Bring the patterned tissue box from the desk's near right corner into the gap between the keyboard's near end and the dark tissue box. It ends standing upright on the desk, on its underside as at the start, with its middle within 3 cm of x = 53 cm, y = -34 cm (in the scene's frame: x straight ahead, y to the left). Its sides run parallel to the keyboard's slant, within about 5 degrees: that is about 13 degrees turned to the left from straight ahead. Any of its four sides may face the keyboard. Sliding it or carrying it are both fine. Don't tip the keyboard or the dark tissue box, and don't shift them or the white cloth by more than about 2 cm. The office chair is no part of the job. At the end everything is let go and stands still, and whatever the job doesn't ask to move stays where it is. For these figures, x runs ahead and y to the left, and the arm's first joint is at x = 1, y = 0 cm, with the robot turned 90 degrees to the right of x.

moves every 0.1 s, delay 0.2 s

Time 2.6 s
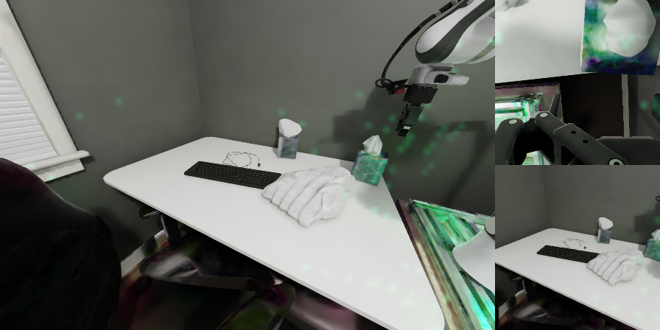C526 R648544401496600502560501580088e643424293

R506498506
R506498506
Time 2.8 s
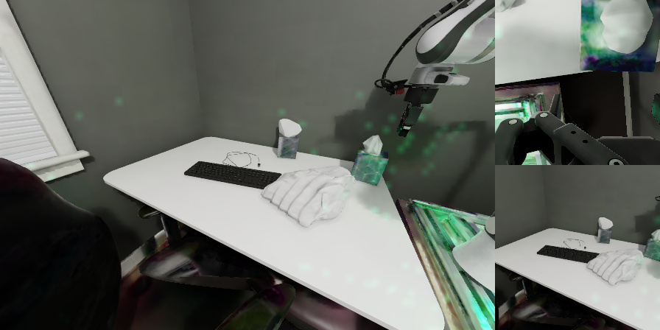C526 R649545401496600502561501579088e643424293

R505498505
R505498504
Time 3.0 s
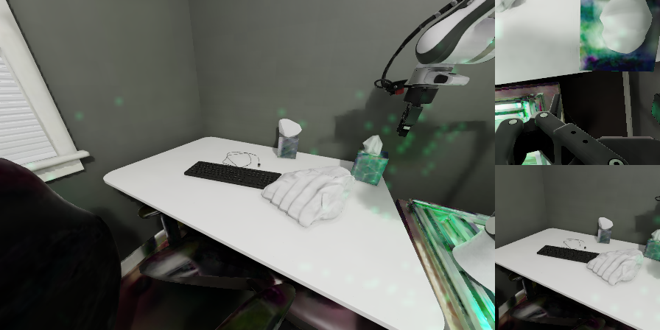C526 R649544401496600502561501579088e643424294

R504499503
R503499502
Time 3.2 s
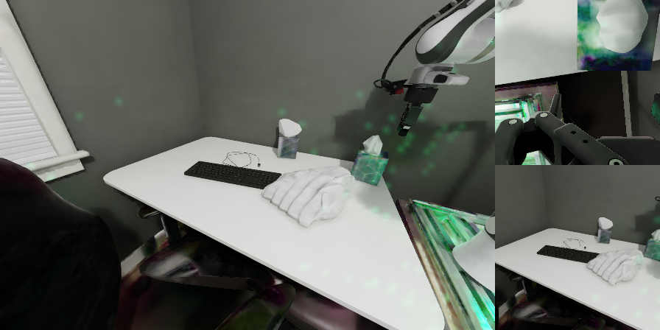C526 R649544402497600502562500579088e643424294

hold
hold
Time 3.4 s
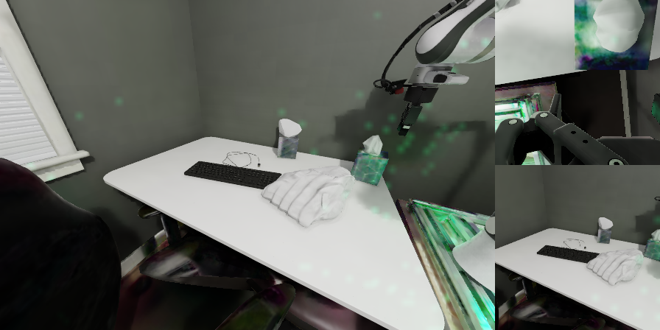C526 R650544402497600503562500578088e643424294

hold
hold
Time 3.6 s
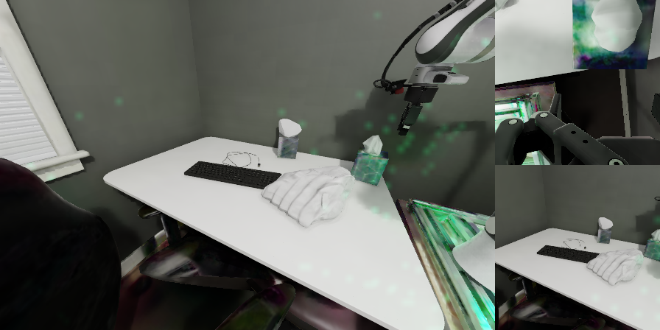C526 R650544402497600503562500578088e643424294

hold
R507513499500500500471
R515526498500500501471
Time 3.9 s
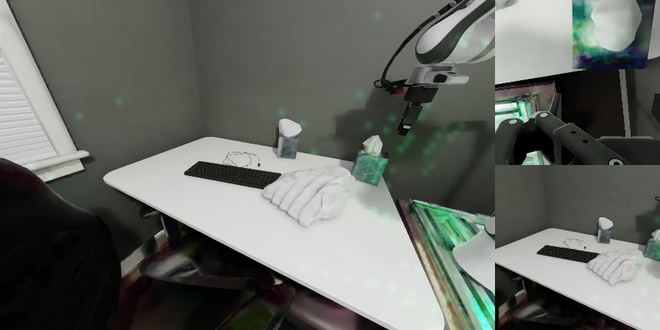C526 R650544402498600503562500578088e643424294

R519532497500500501473
R519541496499499501483
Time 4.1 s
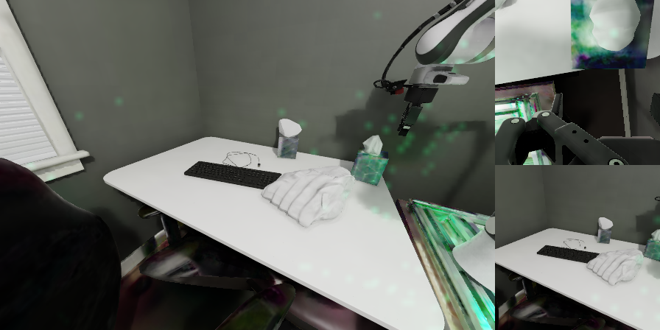C526 R652545403498600503563499577076e643424296

R516544496500498502493
R511542497500498503500
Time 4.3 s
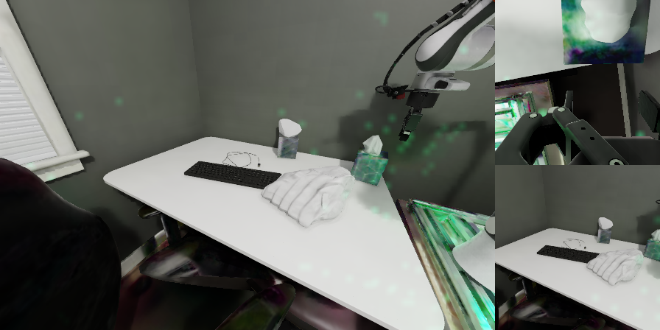C526 R656551402499600503564499577059e642424299

R506545497500498503500
R502547498500498503500
